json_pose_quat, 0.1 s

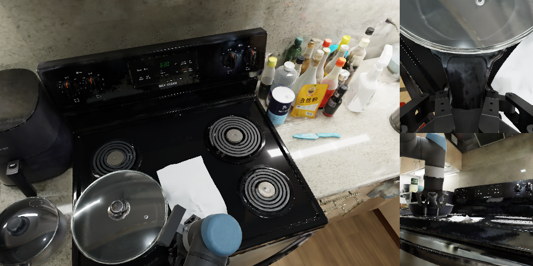R 346 -19 85, 30 26 -92, 67 -74 0, 41. Camera 159 5 847, 54 -26 -80, -42 -91 1
{"arm": {"position": [0.346, -0.019, 0.085], "rotation": [0.071, -0.914, -0.350, -0.190], "gripper": 0.041}}

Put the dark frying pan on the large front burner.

{"arm": {"position": [0.344, -0.018, 0.083], "rotation": [0.072, -0.915, -0.350, -0.187], "gripper": 0.070}}
